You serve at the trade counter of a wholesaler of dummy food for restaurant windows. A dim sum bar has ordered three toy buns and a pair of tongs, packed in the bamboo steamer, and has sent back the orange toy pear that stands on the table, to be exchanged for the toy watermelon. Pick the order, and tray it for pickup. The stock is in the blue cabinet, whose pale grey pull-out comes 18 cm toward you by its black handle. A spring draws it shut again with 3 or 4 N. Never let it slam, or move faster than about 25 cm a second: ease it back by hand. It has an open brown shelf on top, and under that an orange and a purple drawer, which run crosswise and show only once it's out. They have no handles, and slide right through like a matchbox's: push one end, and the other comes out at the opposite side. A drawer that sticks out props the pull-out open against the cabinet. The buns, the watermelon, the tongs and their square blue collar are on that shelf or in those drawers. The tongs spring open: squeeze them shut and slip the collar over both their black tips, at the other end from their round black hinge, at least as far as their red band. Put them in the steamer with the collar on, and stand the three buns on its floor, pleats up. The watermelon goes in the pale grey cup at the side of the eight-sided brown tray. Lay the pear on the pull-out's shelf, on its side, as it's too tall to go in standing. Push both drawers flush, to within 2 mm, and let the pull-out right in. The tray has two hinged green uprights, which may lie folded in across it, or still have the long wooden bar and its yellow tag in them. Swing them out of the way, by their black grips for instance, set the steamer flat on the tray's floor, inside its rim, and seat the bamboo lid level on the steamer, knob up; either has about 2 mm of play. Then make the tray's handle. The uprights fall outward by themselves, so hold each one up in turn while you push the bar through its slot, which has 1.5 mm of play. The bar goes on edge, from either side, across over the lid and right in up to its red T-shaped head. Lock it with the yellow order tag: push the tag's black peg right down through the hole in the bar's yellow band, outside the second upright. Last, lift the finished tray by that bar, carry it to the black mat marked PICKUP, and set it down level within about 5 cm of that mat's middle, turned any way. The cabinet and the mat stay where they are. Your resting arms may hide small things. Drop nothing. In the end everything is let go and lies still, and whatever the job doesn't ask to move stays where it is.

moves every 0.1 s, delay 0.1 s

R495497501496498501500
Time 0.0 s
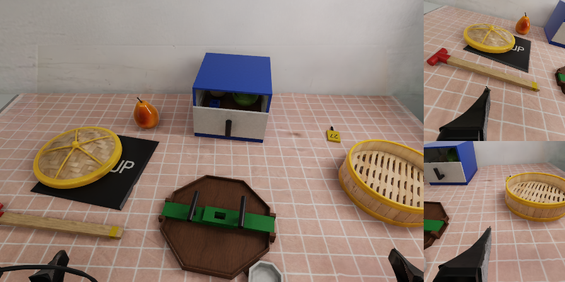C542 R586597295503536593600505495100 L433599293496541591598484511100

R490494502492495503500
R483491504487492504489
R478489506484490504489
R473491507482489504485
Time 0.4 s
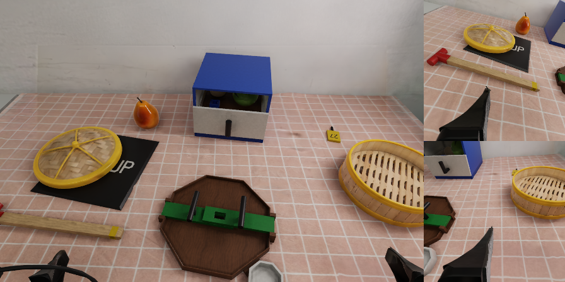C542 R583596295496545589600507501092 L433599293496541591598484511100

R469492507481488504490
R466494507481488501485
R464495507481489500489
R463495509482493496481
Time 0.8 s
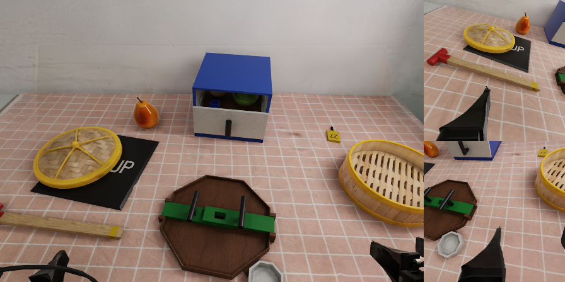C542 R572594297480563575598513514073 L433599293496541591598484511100

R463494511483495494486
R475495509489498495493
R474498509491499493481
R469503509490500490481
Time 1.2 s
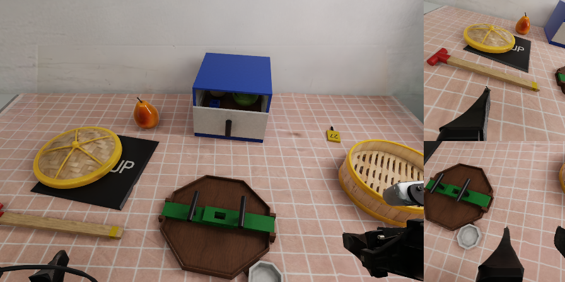C542 R561592300478576561597512519053 L433599293496541591598484511100

R466502510490501489491
R464504511494503488487
R464506511497505487487
R464507512498507487493
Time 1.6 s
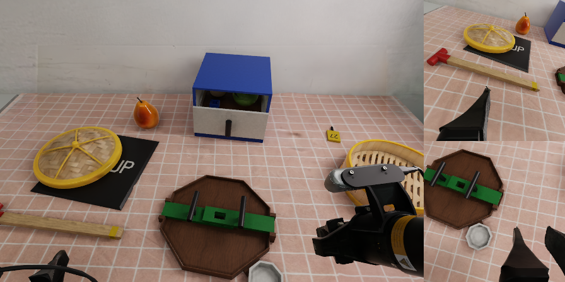C542 R549594302488585552598503518031 L433599293496541591598484511100

R464509514502509487500
R464509514505509488500
R467509513507510489500
R468511513509511490500
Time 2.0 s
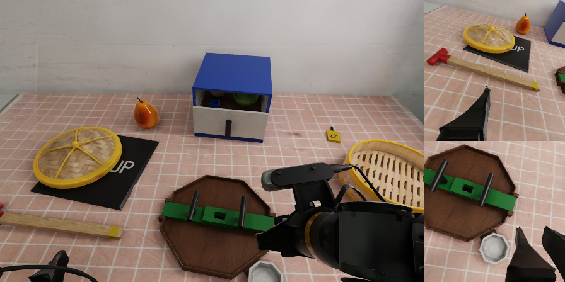C542 R535598306503585553599489511027 L433599293496541591598484511100

R470511512511511490500
R474511511511510492500
R485506508509506494500
R489505508508505496500
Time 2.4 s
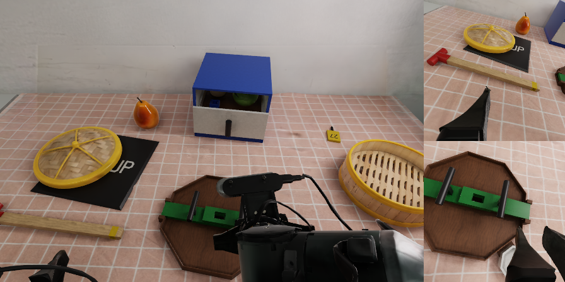C542 R524603309517579559598479500027 L433599293496541591598484511100

R490505507508505496500
R489505507507505496500
R491504506507504496500
R493503505506503497500
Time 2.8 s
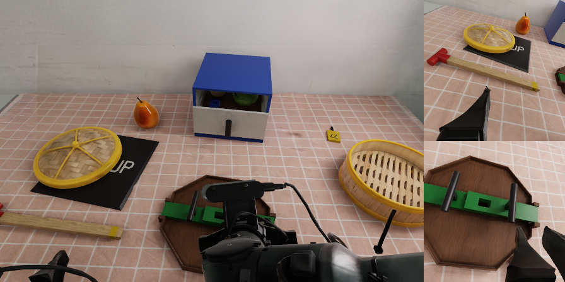C542 R520606310522575563597476494027 L433599293496541591598484511100

R495502505506503497500
R495501505505503497500
R495501505505503497500
R495501505505503497500
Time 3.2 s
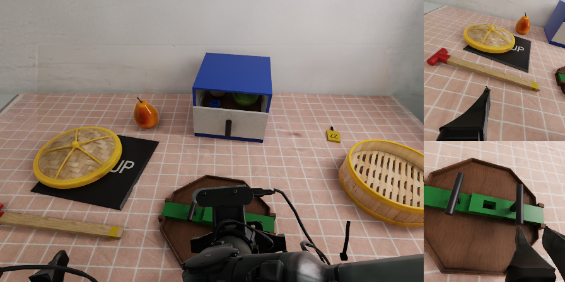C542 R518608311525572565596475491027 L433599293496541591598484511100

R498500504504502498500
R500498503503501498500
R501497503503501498500
R501497503503501498500
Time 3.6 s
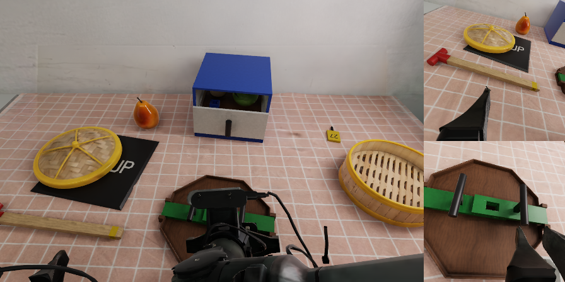C542 R517609312526570566596475489027 L433599293496541591598484511100

R502496503502501498500
R502496502
R502497502
R501498501
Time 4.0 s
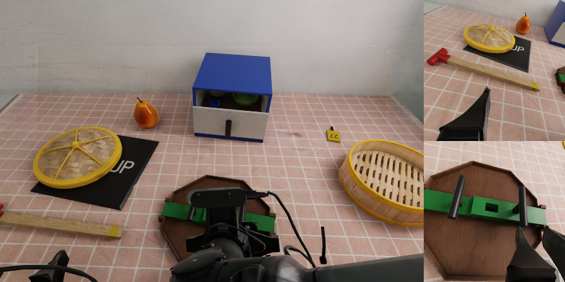C542 R517609312527569567596474488027 L433599293496541591598484511100

hold
hold
hold
hold
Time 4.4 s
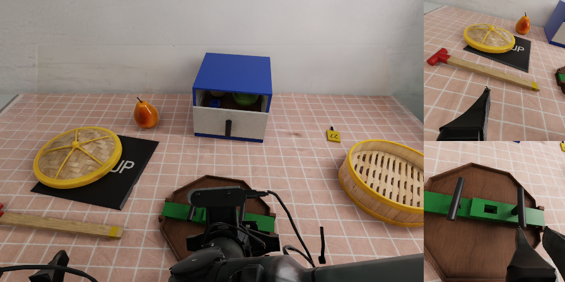C542 R517608312528569567596473488027 L433599293496541591598484511100

R504510511
R508520521
R507519519
R507517515500500500500
R505513510
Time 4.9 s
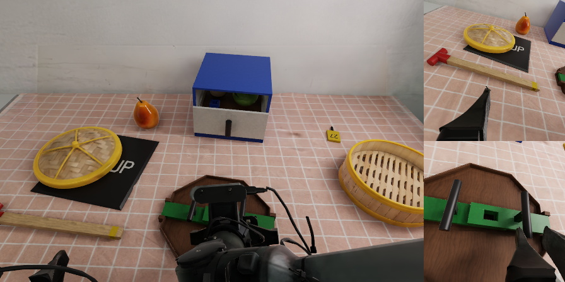C542 R518612317528568568595472488027 L433599293496541591598484511100

R510501505500500501491
R516491501500500501491
R522484498500500501495
R526479497
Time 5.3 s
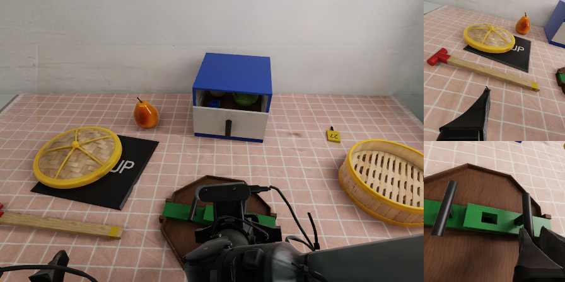C542 R520612318527568568596473489019 L433599293496541591598484511100

R532482496
R536486495
R538493494
R540498494498502500500
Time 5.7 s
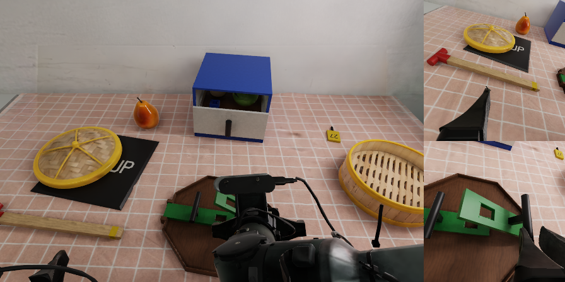C542 R528605317526567569596475489019 L433599293496541591598484511100

R539503494
R536506494
R532511494
R530515495
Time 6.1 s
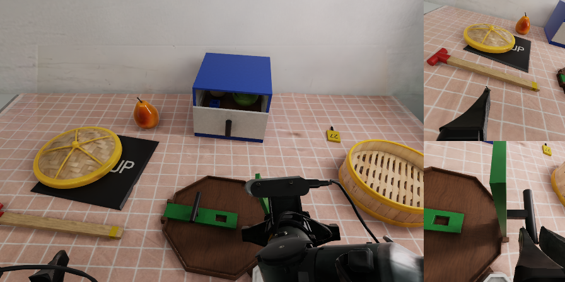C542 R540606315528568568595473488019 L433599293496541591598484511100

R526520496 L503501501495502500500
R523523496500500503500 L506502502490504500500
R514516497500500503500 L511502504484507500492
R507509498500500503500 L515499506481509500492
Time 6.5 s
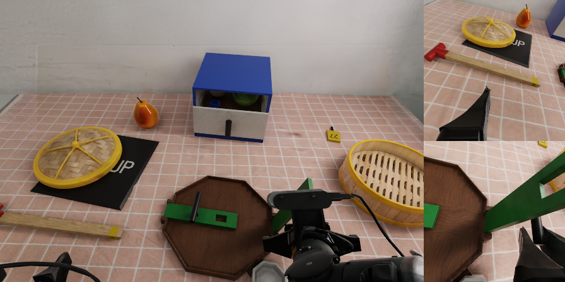C542 R549611313528568568595472488019 L434601293499547588598485510098

R499496491500500503500 L518500508480511501488
R495487484 L521501508479512502492
R493481478499500502505 L525503509480513504487
R494478475499501502505 L527503510480513506491
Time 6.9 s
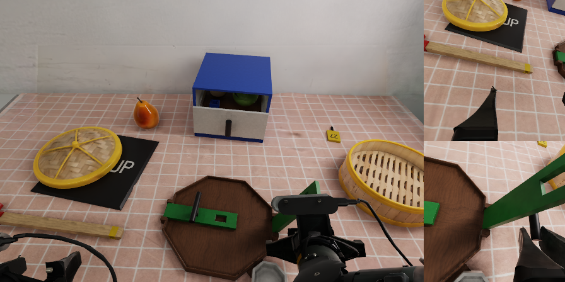C542 R548610311526567569596474488019 L440602295508566574599488501083

R485477488499500505508 L526502510484511507484
R477476502499500507506 L523500511487509508488
R473477511500499509500 L521499510489508508494
R474485520498499507507 L523501511490507509485
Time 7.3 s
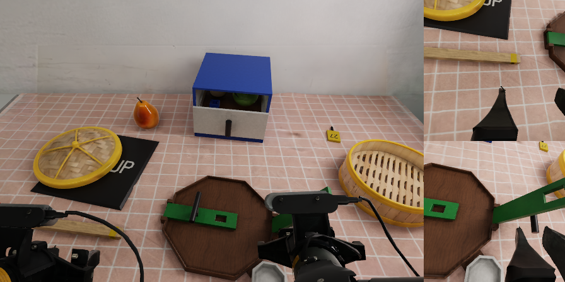C542 R542602308522568570597479490028 L449603298512580559599494489065

R476493527496499504507 L525502511491507511485
R475500531494498503500 L526503512492506512493
R477507534493497502507 L528503514495506513481
R480511536492496502507 L531504515497505515482
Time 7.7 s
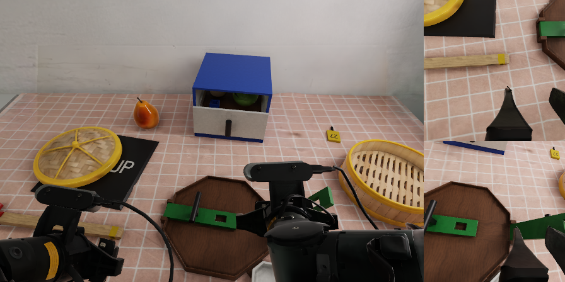C542 R533599318518570569598483491035 L457604301507587550598504480046

R482513536492495502500 L533504516498505515491
R484513538492494503505 L535503517502503515493
R485513539493493504505 L536503518506502515494
R486512540494493505500 L536503519508502515500
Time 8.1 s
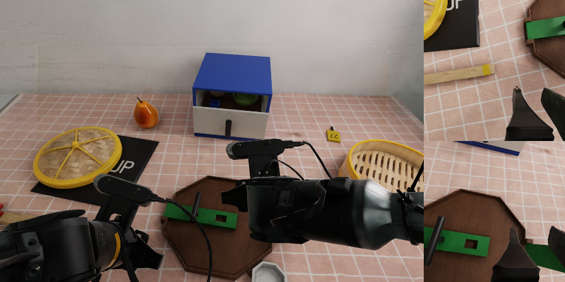C542 R528602330515576564599483497043 L469607306496588547594519473028

R486510541496492506500 L536502519511500514500
R486507542497491507500 L536502519513500512500
R486505542498491507500 L535501519514499510500
R486500542501490508500 L534501518516499508500
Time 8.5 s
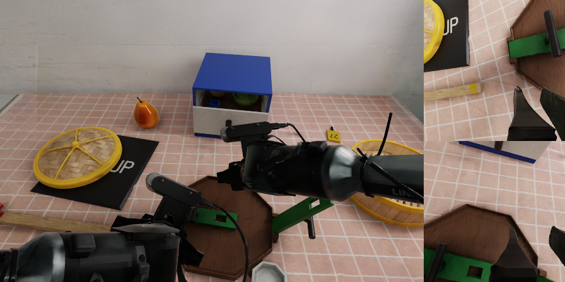C542 R525606344508579561599486505044 L481609311485581556589535473027

R487497543503490508500 L534500518517498506500
R487495543504490509500 L533500518518498505500
R487491544505491509500 L522498513513498503500
R487487544507491509500 L511496508508499502500
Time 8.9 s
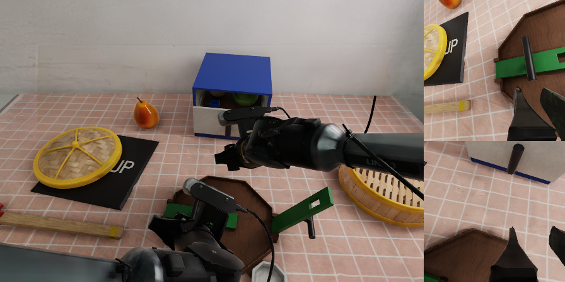C542 R522606358497578563598492515044 L492611316480570568587545479027

R488485541508491508500 L503495504504499501500
R490487529506493507500 L501496503503499501500
R491487524506495506500 L501496503503499501500
R492487521506496506500 L501496502503499501500
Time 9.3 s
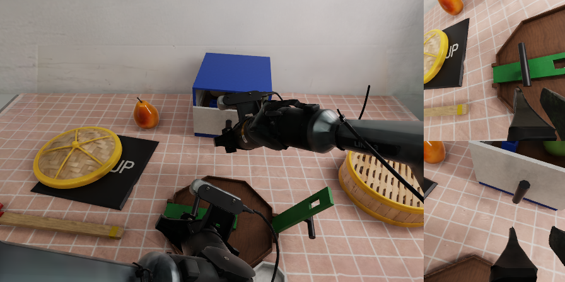C542 R520604369487574566597496523044 L493611317479568571587546481027

R493486521506497506500 L501497502
R494487519506497506500 L501498501
R494488516505498505500
R495489513504498505500
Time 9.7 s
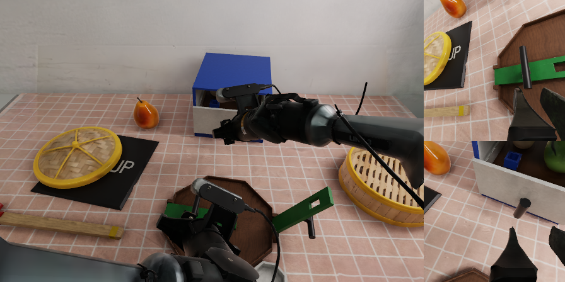C542 R518602375484570569596497526044 L494610317478566572586547483027

R495489512504498505500
R496489512504498505500
R496489512504498505500
R496490511504499505500
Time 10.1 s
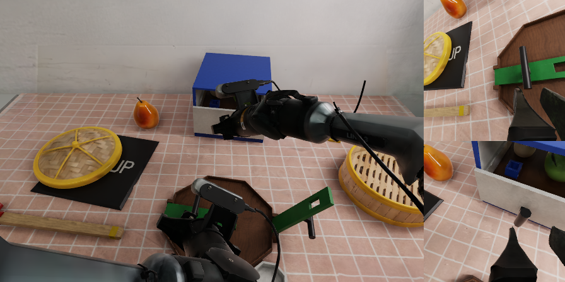C542 R517600378481568571596497528044 L494610317478566572586548483027

R497491509503499504500
R497492506503499504500
R498493505502499504500
R498493504502500504500
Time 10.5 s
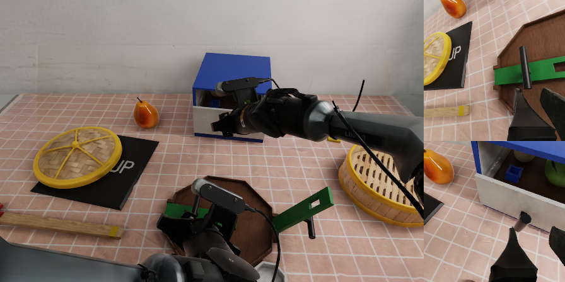C542 R517600379480567571596498529044 L494610317478566572586548483027

R498493504502500504500
R498493504502500504500
R498494503502500503500
R499496502
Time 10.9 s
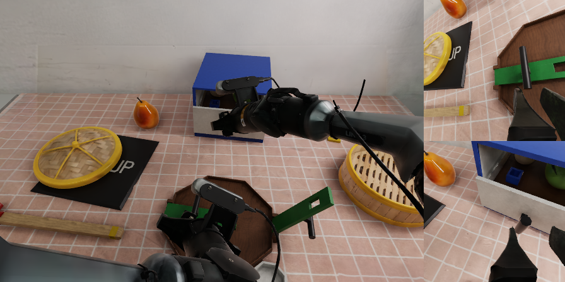C542 R517599380479566572596499529044 L494610317478566572586547483027

R499497501
R500498500
R500498500
hold
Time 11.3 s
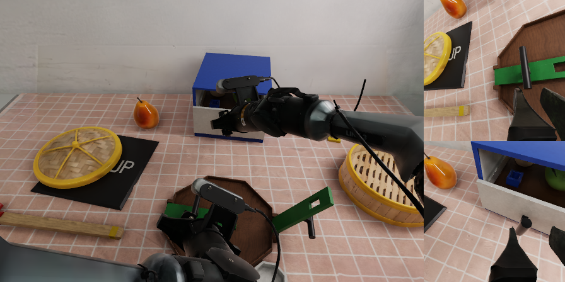C542 R516599380478565573596500529044 L494610317478566572586547483027

hold
R498510509 L498510510
R496522519 L496520520500499500500
R497522517 L497519519
R499522512 L498515515
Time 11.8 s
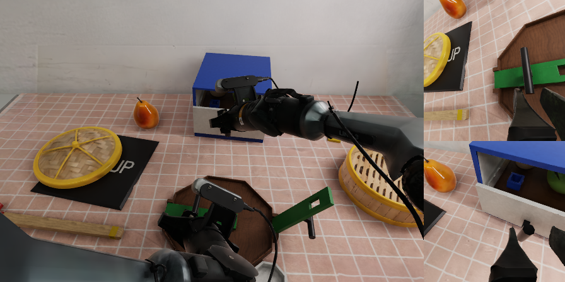C542 R515601383478564573596501528044 L493613320477565572586549484027

R499516508 L500510510
R498509507 L495499507499500497492
R498508505 L489488506499500496492
R499506503500500499492 L482481505499500495495
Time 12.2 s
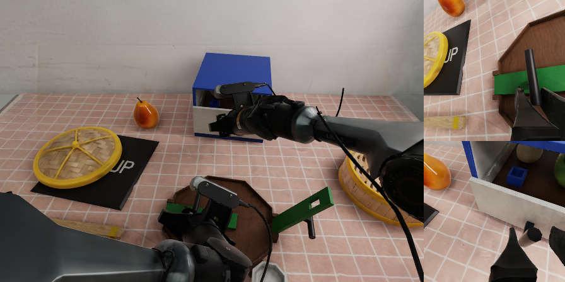C542 R515606386478565573596501528044 L492615323477566572586548484021

R500505502500500499492 L475478505499500496500
R500504501500500499485 L470482505499500496500
R500504500500500499485 L467486505498500497500
R500504500499500499485 L465492505498500497500
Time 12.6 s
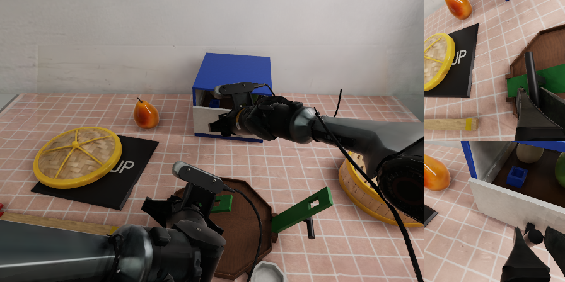C542 R515606387478565573596501528029 L486608325481567572589542484019

R500504500499500499485 L465495505498500497500
R500504500499500499487 L466500504499501497500
R502504500499500499489 L467504504499501496500
R502503500499500499493 L469510504499502496500
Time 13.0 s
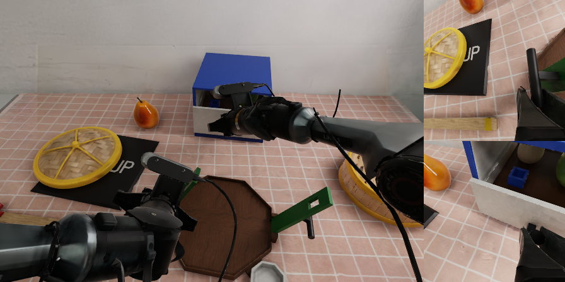C542 R515606387478564573596501528017 L474607327482569571590540484019

R501503500499500499493 L472514504499501495500
R502503500499500499493 L477519504499501494500
R501503500 L480521503499501494500
R499503486 L488515501499501495500
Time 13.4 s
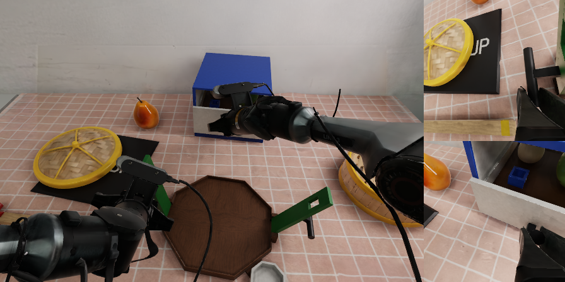C542 R515606387478565573596501528017 L464612329485570570592536484019

R497504472 L496509499499501497500
R495505459 L501500492
R496505451 L502493485
R497505456 L501490482
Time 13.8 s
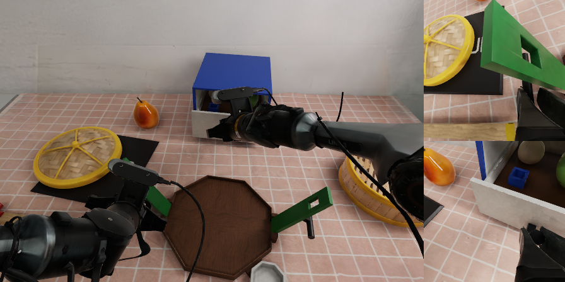C542 R514606380478564574596500529017 L463613329487570571593534484019

R497505455 L501487479498500499505
R496505453 L501486478498500499505
R497505456 L499487480
R496505456 L500478483498503496500
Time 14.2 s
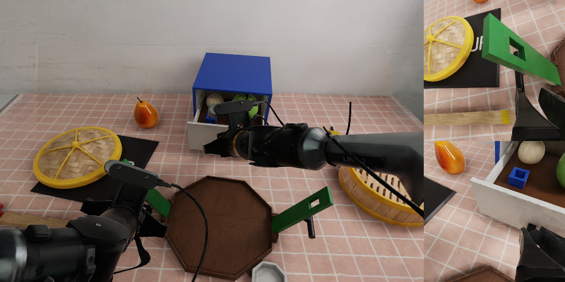C542 R512606367477564574596500529017 L464608324489570571593532483023

R496505455 L503469484497506492500
R496505455 L505465485497509491500
R496505457498501500490 L510462493496512489500
R496505459 L511460501496514489500
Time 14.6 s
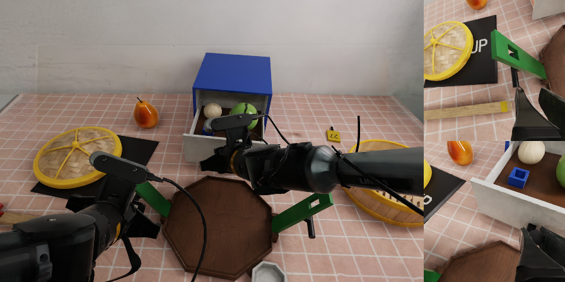C542 R510606356477564574596500529017 L465599320497572569594526477023

R497504463 L512463504497514489500
R498504468 L512465513499515491506
R498504473 L510466521501516492506
R499504477 L509466526502516494500
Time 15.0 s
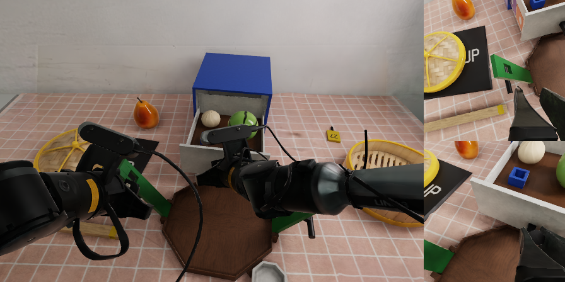C542 R509606348478564574596500529017 L466588322512576564592517464027

R500504482 L509472533503517495500
R500504485 L507480539504516496500
R501504488 L506485541504516497500
R501504489 L504490544504516496505
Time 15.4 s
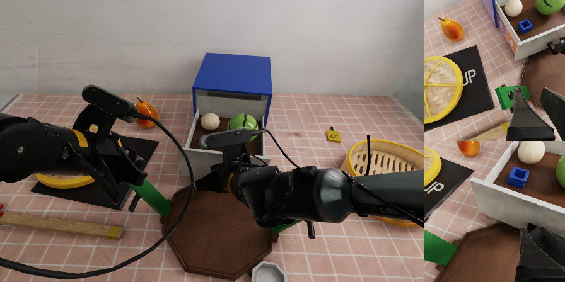C542 R508606345478564574596500529017 L468581333526575561584513448028

R501504489 L503494545504516496505
R501504489 L503498543504515496500
R501503491 L504502543504515495500
R501503494 L504506543504515494500
